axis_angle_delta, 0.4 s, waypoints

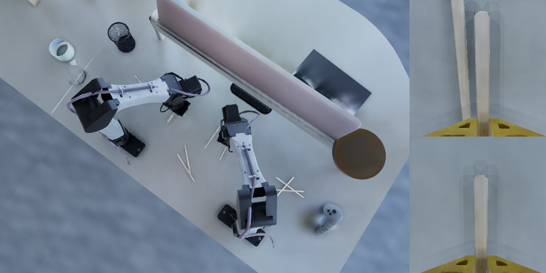R 254 -71 38, -3 -3 -100, 15 -99 2, 5. L 242 189 32, -5 2 -100, -1 -100 -2, 5. Camera 124 -43 964, 9 7 -99, 58 -81 -1

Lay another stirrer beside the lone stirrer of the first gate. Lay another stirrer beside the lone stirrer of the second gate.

right position: 0.2 3.5 0.1; rotation: 0.18 -0.14 -0.98 6.9; gripper: 0.0
left position: 0.6 -1.4 -0.3; rotation: -0.33 -0.91 0.25 1.9; gripper: 0.0
